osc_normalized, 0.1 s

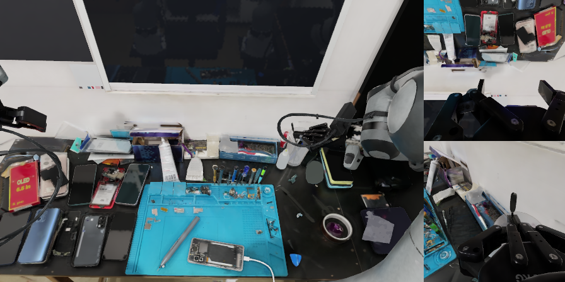R 588 -338 148, 53 72 -46, 80 -59 0, 5. L 357 358 400, 49 2 -87, 0 100 2, 88. Camera -51 -39 827, 66 -1 -75, 1 -100 2

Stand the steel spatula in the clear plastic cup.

[-0.004, 0.003, 0.002, 0.000, 0.000, 0.000, 0.58, 0.000, 0.000, 0.000, 0.000, 0.000, 0.000, -1.00]
